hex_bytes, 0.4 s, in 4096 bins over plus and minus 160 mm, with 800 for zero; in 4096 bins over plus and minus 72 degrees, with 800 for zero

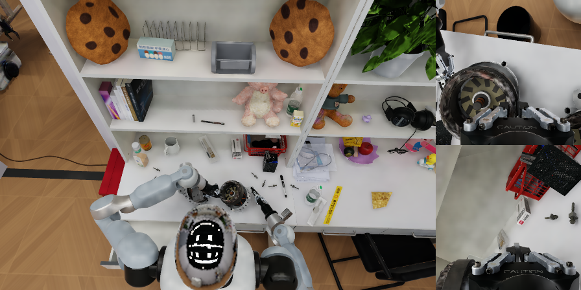R 198 1290 602, -42 19 89, 51 86 6, 9. L 27 1270 549, 53 85 6, -83 53 -16, 15. Camera 1368, 1 82 57, 100 -1 0

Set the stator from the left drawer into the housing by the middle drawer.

800800800800800800FFF800803882800800800FFF
